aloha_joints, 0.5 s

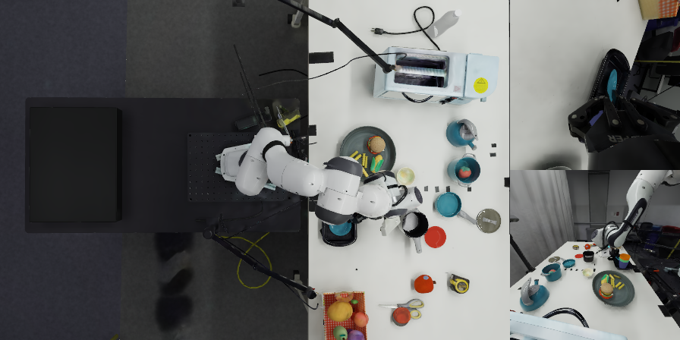R joints -26 38 9 -112 -38 111 -109, 407 -245 49, -60 -33 -73, -65 -34 68, 15. Camera -50 -53 1992, 2 1 -100, 100 -1 2
[-0.451, 0.663, 0.162, -1.948, -0.660, 1.941, -1.901, 0.17]

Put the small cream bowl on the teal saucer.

[-0.451, 0.624, 0.183, -1.881, -0.573, 1.828, -1.809, 0.16]
